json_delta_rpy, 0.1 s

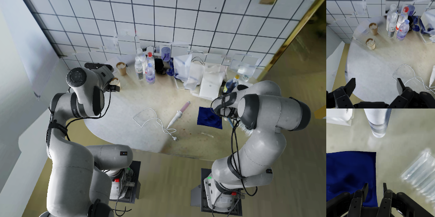R 424 -344 36, 0 0 -100, -8 -100 0, 37. L 342 365 385, 47 2 -88, 1 -100 -2, 89. Camera -188 41 1216, 48 3 -88, 10 -99 2

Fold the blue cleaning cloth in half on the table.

{"right": {"position": {"x": -0.3, "y": 0.6, "z": -1.8}}}
